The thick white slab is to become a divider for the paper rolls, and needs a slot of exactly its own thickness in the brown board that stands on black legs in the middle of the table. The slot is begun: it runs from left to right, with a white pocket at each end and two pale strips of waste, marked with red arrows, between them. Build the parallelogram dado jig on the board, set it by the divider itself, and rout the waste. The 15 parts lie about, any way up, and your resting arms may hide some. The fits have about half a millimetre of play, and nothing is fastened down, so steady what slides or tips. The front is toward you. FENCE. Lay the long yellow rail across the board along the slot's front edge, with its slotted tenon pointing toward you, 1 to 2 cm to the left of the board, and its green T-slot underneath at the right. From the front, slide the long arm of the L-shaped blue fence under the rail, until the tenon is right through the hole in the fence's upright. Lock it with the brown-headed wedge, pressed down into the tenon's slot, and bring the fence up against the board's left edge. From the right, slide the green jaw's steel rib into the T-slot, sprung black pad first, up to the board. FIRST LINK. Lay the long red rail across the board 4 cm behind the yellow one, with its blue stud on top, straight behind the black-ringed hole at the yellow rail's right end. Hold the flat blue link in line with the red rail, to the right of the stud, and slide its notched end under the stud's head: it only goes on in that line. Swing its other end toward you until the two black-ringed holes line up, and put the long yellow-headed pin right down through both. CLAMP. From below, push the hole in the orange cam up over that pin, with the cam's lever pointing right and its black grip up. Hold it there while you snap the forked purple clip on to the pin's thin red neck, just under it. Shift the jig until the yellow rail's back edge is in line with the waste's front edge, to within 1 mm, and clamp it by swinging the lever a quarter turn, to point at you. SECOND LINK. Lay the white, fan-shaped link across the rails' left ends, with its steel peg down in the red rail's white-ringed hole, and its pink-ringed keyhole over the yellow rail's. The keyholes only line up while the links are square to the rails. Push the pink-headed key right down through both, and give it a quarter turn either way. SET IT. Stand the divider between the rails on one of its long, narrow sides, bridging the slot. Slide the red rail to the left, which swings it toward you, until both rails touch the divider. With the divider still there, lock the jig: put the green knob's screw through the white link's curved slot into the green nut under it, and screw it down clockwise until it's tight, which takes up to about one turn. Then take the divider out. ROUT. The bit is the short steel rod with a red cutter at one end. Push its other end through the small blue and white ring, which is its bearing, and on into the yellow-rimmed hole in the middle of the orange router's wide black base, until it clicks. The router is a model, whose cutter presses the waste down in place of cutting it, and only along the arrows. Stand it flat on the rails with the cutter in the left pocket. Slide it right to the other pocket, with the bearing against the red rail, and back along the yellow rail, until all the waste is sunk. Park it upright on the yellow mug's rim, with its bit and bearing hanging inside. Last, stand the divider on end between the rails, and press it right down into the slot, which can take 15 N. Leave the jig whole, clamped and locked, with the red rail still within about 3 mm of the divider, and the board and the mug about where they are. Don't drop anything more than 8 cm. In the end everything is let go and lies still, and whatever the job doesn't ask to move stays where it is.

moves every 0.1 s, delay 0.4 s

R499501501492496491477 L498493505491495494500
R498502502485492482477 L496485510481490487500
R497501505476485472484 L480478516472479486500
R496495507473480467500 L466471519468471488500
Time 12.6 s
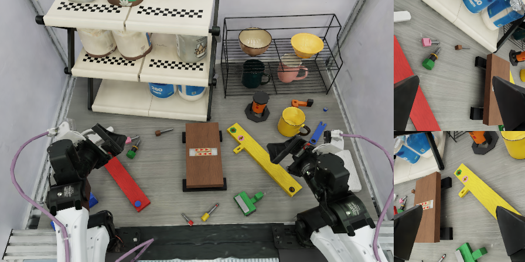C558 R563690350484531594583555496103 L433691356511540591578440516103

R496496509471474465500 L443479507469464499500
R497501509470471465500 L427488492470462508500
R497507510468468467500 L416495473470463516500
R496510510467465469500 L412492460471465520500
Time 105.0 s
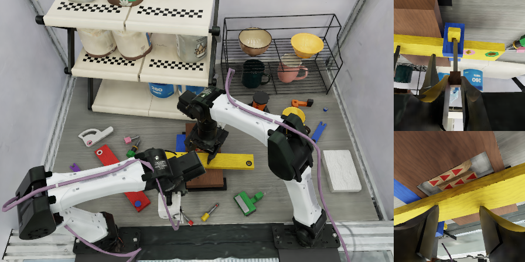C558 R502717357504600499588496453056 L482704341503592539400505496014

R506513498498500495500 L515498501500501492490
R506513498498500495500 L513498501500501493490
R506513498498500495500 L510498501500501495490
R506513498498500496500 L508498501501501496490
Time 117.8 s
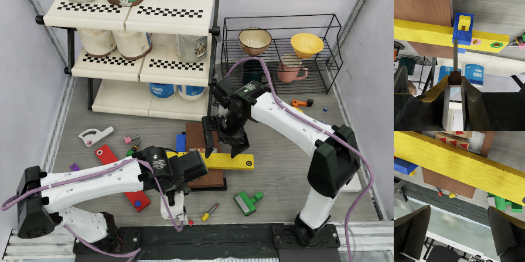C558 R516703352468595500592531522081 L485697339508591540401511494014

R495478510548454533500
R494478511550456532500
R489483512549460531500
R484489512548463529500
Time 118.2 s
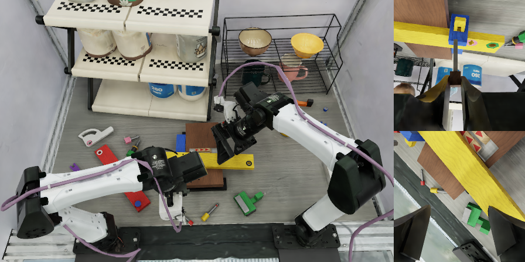C558 R521703350444583503563540566081 L484697338507592539401510494014

R474496511538472524500
R467499512528481520500
R469488514521488517500
R474481512515491514500
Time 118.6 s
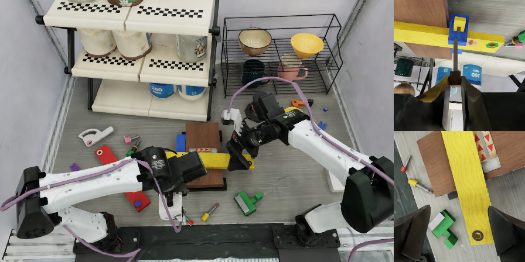C558 R524707350426567505526522594081 L483697338507592539401510494014

R481476509511493512500
R484475507509494511500
R486476504507494510500
R486477503506494510500
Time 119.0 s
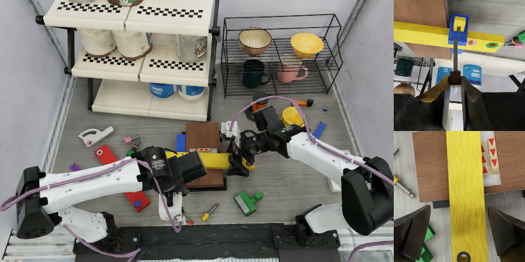C558 R521714351419559505511505599081 L483697338507592539401510494014

R488479502505495509500
R490481501504496508500
R493484501503497506500
R495487501503498504500
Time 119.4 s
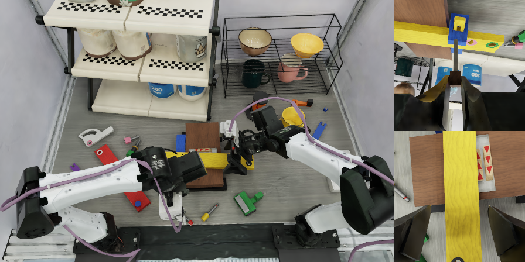C558 R519713352418556507509501600081 L483697338507592540401510494014

R498491502
R499496502
hold
R501502501
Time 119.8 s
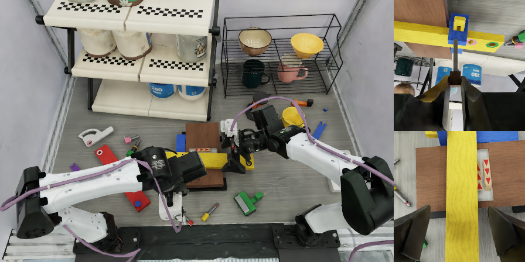C558 R517709352414551505505499600081 L483697338507592540401510494014

R502502501
R501502501
R501502500
R501502500
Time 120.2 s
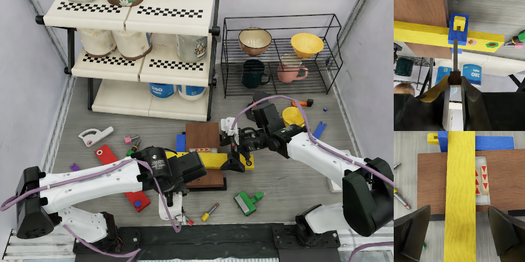C558 R516707352413549505504497600081 L483697338507592540401510494014

R501502500
R501502500
R501502500
R501502500
R494508502499501499486
R486514503499501499486
R478519504499501499490
R476522505
R480520506499503499500
R484517506500504500500
R487515506500504500500
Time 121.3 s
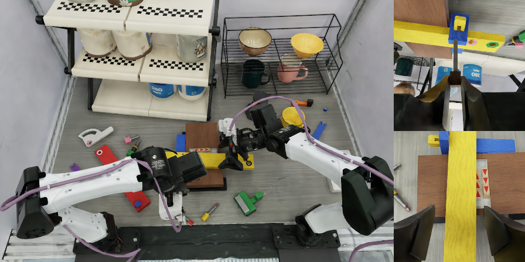C558 R514708352413549504503497600067 L484697338507591540401510494014

R490515504499504499500
R493516502498504499500
R495516502498503498500
R495516501498503498500
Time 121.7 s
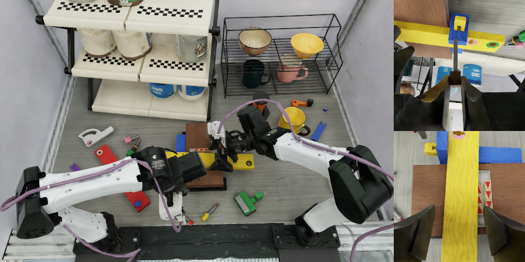C558 R507712353413549503502496600067 L484697338507591540401510494014

R495517500498503498500
R495515500498503498500
R498513501498503499500
R501512501498503499500
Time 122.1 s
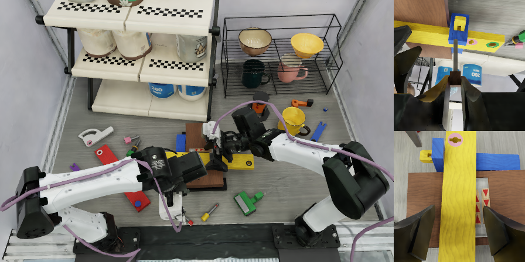C558 R503713354412548504503496600067 L484697338507591540401510494014

R503511501498503499500
R503511500498502498500
R504512499497502498500
R504512499497502498500
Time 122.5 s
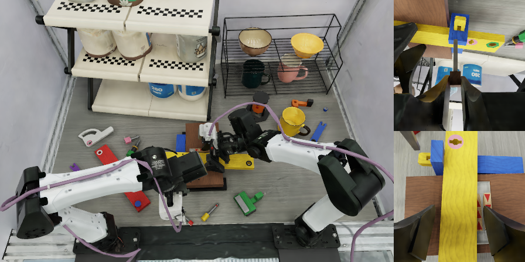C558 R501715353413548505503496600067 L484697338507591540401510494014

R504512499497502498500
R504509499498502498500
R502505500
R501501501
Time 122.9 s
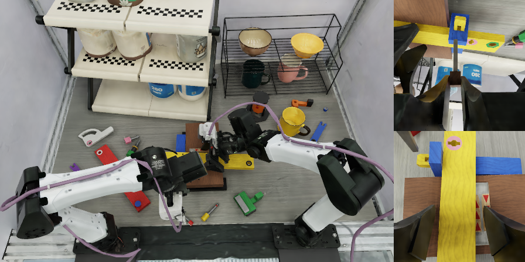C558 R501715354412548505503496600067 L484697338507591540401510494014

R502501500
R501501500
hold
R501501500
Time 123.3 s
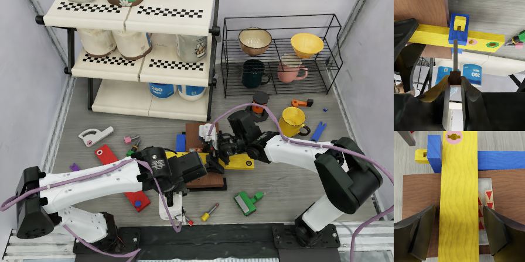C558 R501717353413549505505498600067 L484697338507591540401510494014

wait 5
R501501500500500500460
R501501500500500500460
R501501500500500500460
R501501500500500500460
R501501500500500500460
R501501499500500500460
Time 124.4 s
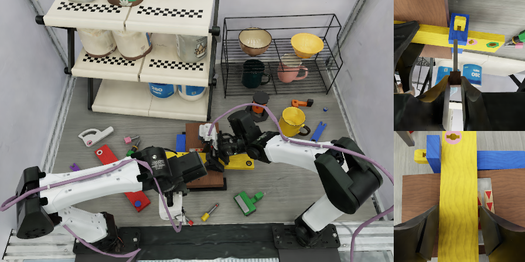C558 R501717354413549505505498600053 L484697338507591540401510494014

hold
hold
hold
hold
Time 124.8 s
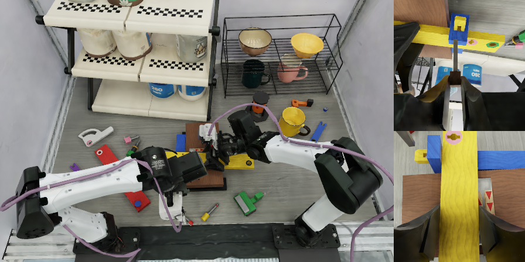C558 R501717354413549505505498600050 L484697338507591540401510494014

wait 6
R502501499500498499490
R503501498500496499490
R503501498500494499490
R503502496500491499490
R503502497499492499490
R503502497498494499490
R502502498497496499490
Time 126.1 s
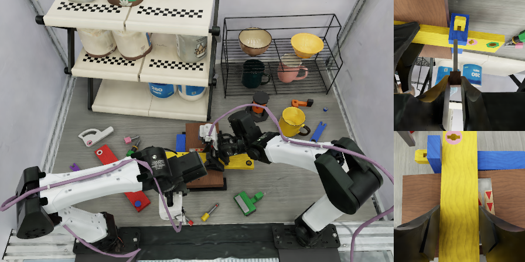C558 R501717353413549505504497600050 L484697338507591540401510494014

R502502498497497499490
R501502498497498499490
R501502498497498499490
R501502498497498499490
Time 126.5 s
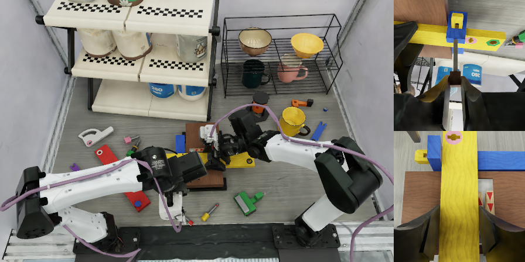C558 R502717353413548502500495600050 L484697338507591540401510494014

R501501498
R501501498
hold
hold
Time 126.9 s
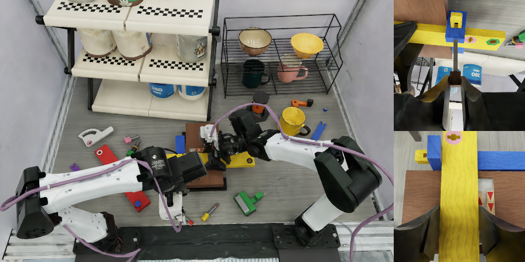C558 R502717353413549500498496600050 L484697338507591540401510494014

hold
R503506497498501497490 L501504500
R505511495497502496490 L501507500
R507514494496502495490 L501508501
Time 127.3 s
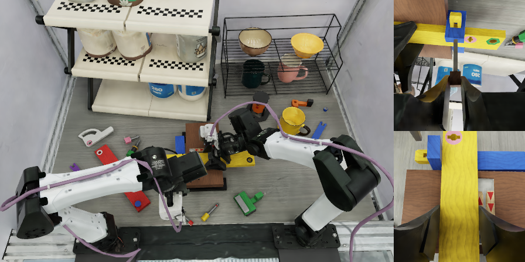C558 R502717353413549499497497600050 L484697338507591540401510494014

R507513495496502495490 L500512501
R506513495496502495490 L500513501500499501490
R506513495496502495490 L500513501
R506513495496502495490 L500513501
R506513495496502495490 L500513502
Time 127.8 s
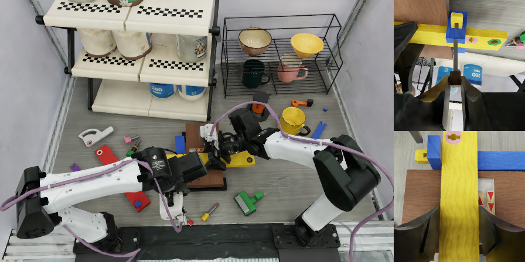C558 R502717353413549499497497600050 L484698338507591540401511494014

R506513495496502495490 L500511501
R506513495496502495490 L500510501
R506512495496502495490 L500509501
R506512495496502496490 L499508501
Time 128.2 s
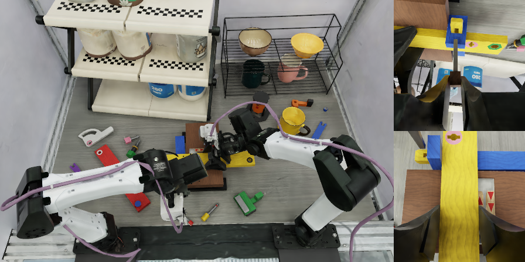C558 R502717353413549499497497600050 L484700338508591540401511494014

R507512495496502496490 L498507501
R507512495496502496490 L498506501
R507512495496502496490 L498506501
R506512494496501496490 L498506501
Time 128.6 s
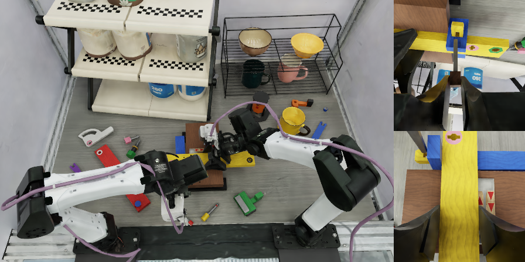C558 R502717353413549499497497600050 L485702338508591540401511494014

R506512495496501496490 L498505501
R506512495496501496490 L498503501
R506512495496501496490
R506512495496501496490
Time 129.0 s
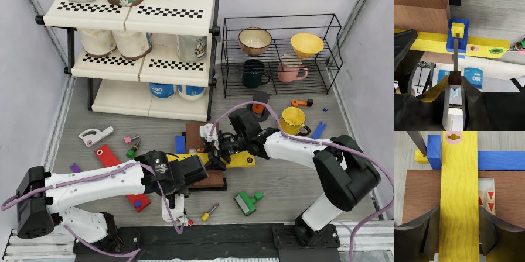C558 R502717353413549499497497600050 L485702339508591540401511494014

R506512494496501496490
R506512494496501496490
R506512494496501496490
R506512495496501496490
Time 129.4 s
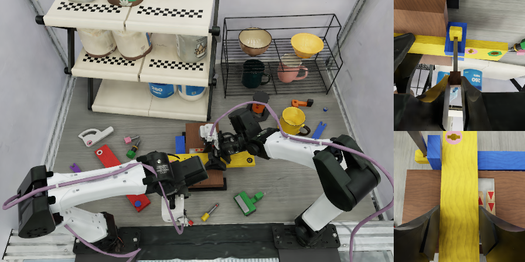C558 R502717353413549499497497600050 L484703339507591540401510493014

R506512495496501496490 L500501500
R506512494496501496490 L500503500
R506512494496501496490 L500504500
R506512494496501496490 L500504501
R506512495496501496490 L501504501500500501490
R506512495496501496490 L501506500
R506512495496501496490 L501506500
R506512494496501496490 L501505500
R506512494496501496490 L501505500
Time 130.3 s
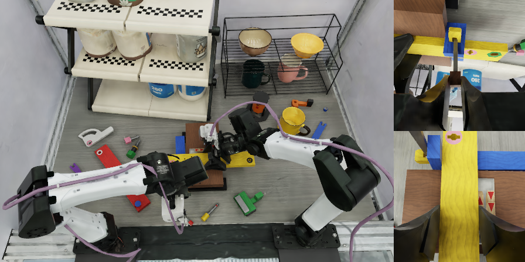C558 R502717353413549499497497600050 L484704339506591540401510493014

R506512494496501496490 L500505500
R506512495496501496490 L500504500
R506512495496501496490 L500502500
R506512494496501496490
R506512494496501496490
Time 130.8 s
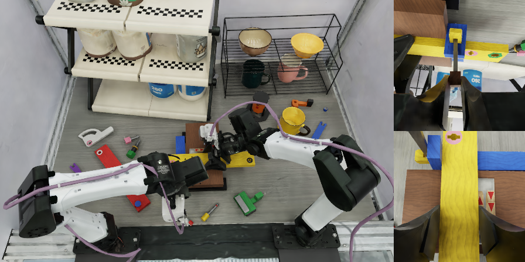C558 R502717353413549499497497600050 L484705339506591540401510493014

R506512494496501496490
R506512495496501496490
R506512494496501496490
R506512494496501496490
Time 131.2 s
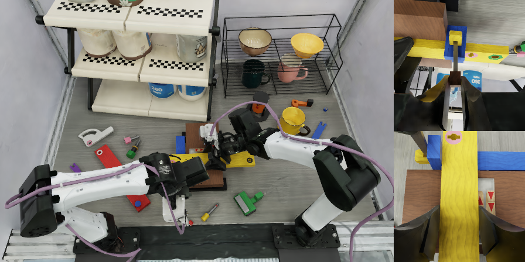C558 R502717353413549499497497600050 L485706339506592540401509493014

R506512494497501496490
R506512495496501496490 L500501500499500504490
R506512495496501496490 L501502500499500506490
R506512495497501496490 L502502500499500509490
R506512494497501496490 L502502500499500510490
R506512495497501496490 L501505500499500507490
R507512495496501496490 L500505500500500504490
R507512495497501496490 L500505500
R506512495497501496490 L499508500
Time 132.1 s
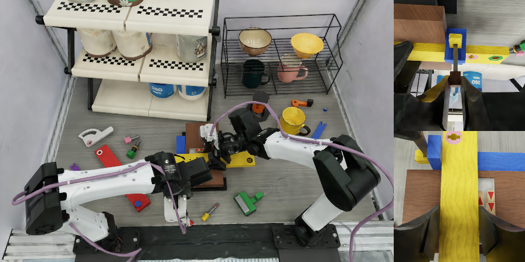C558 R502717353413549499497497600050 L485707339501592539400504493014

R506512494497501496490 L499508500
R506512495496501496490 L498509498500499502490
R506512495497501496490 L497508496498500502490
R506512495497501496490 L496510494497500503490
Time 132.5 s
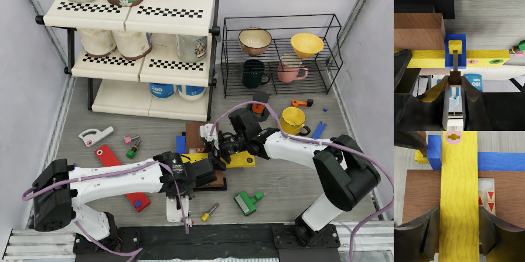C558 R502717353413549499497497600050 L486709339497593538400500493014

R506512495497501496490 L495512493496500503490
R506512495497501496490 L494514491495500504490
R507512495497501496490 L494514491495500504490
R506512495497501496490 L494514491494500504490
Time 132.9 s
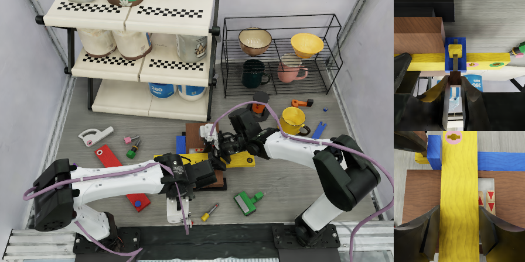C558 R502717353413549499497497600050 L486711339497592538400499494014

R507512495497501496490 L494514491494500503490
R506512495497501496490 L494514491494500503490
R506512495497501496490 L494513491495500504490
R506512495497501496490 L494513492495500504490
R507512495497501496490 L494513492495500504490
R507512495497501496490 L494513492495500504490
R506512495497501496490 L493513492495500504490
R506512495497501496490 L494513492495500504490
R506512495497501496490 L494513492495500504490
R507512495497501496490 L493513492495500503490
R506512495497501496490 L494513492495500503490
R506512495497501496490 L494513492495500503490
R506512495497501496490 L494513492494499503490
R507512495497501496490 L494513492494499503490
R507512495497501496490 L494513492494500503490
R506512495497501496490 L494513492494500503490
R506512495497501496490 L493513490490500504490
R506512495497501496490 L492515488487500505490
R507512495497501496490 L493514489487500504490
R507512495497501496490 L494514489487500504490
R506512495497501496490 L494514489494500504490
R506512495497501496490 L494515489500501504490
R506512495497501496490 L494515490500500504490
R507512495497501496490 L493515491499500504490
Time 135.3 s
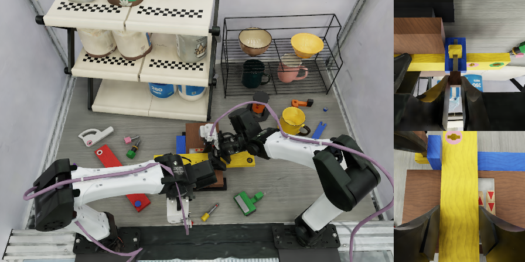C558 R502717353413549499497497600050 L486711339497592538400499494014

R506512495497501496490 L493514491493500504490
R506512495497501496490 L493514490489500504490
R506512495497501496490 L494514490489500504490
R507512495497501496490 L494513490489500503490
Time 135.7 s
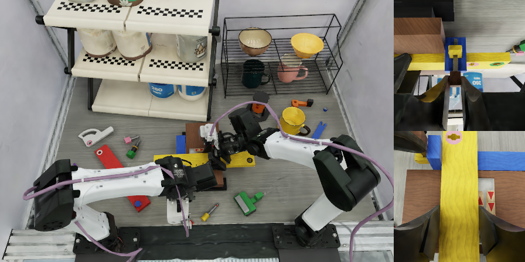C558 R502717353413549499497497600050 L486711339497591541400499494014

R507512495497501496490 L494513489489500503490
R506512495497501496490 L494513489489500503490
R506512495497501496490 L494514489489500504490
R506512495497501496490 L494513489489500503490
R507512495497501496490 L494513489489500503490
R507512495497501496490 L494514489489500503490
R506512495497501496490 L494514489489500503490
R506512495497501496490 L494514489489500503490
R506512495497501496490 L494514489489500504490
R507512495497501496490 L494513489489500504490
R506512495497501496490 L494513489489500503490
R506512495497501496490 L496508494494500502517
R506512495497501496490 L498502498498500501517
R507512495497501496490 L498503498498500501516
R507512495497501496490 L499498499
R506512495497501496490 L499497499
R506512495497501496490 L499497499
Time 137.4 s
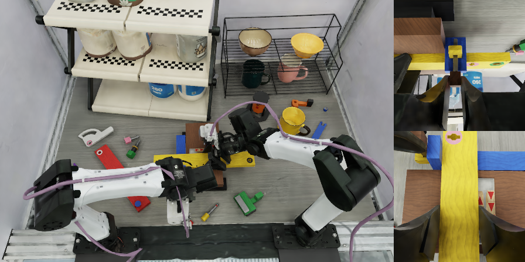C558 R502717353413549499497497600050 L486712339496591541400499494021

R506512495497501496490 L499497499
R507512495497501496490 L499497499
R507512495497501496490 L499497499
R507512495497501496490 L500497499
R506512495497501496490 L500497499
R506512495497501496490 L501497499
R506512495497501496490 L501497500
R506512495497501496490 L502497500
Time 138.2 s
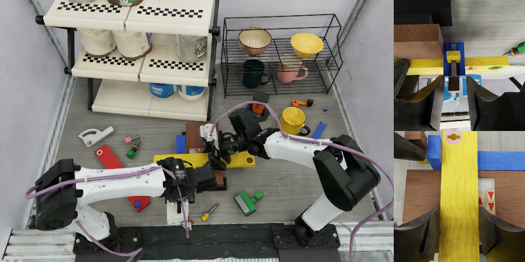C558 R502717353413549499497497600050 L485713339495592540400497494030

R506512495497501496490 L502497500
R507512495497501496490 L503486495
R507512496497501496490 L503475491501500498500
R507512495497501496490 L504469489
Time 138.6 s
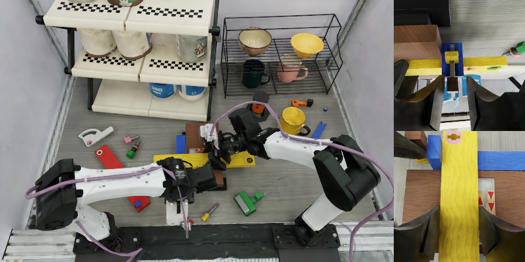C558 R502717353413549499497497600050 L485713338494592540400497494030

R506512495497501496490 L503469488
R506512494497501496490 L500480492
R506512495497501496490 L498490495
R506512495497501496490 L498496498
R507512495497501496490 L500497499
